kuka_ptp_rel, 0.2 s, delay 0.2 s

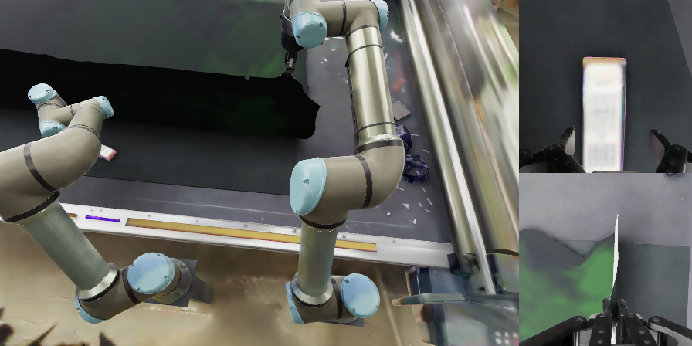R joints 101 -60 42 -76 -91 -79, 662 -44 405, 6 1 -100, -100 -2 -6, 9. L joints 122 -57 87 -121 -91 -38, 503 768 55, 0 -1 -100, -94 33 0, 78. Camera -85 -3 1070, 46 2 -89, 10 -99 2

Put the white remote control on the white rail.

R: GRIP(0.0)
L: PTP_REL {A1 -0.04, A2 1.09, A3 -1.52, A4 0.37, A5 0.00, A6 0.06}
L: GRIP(77.5)
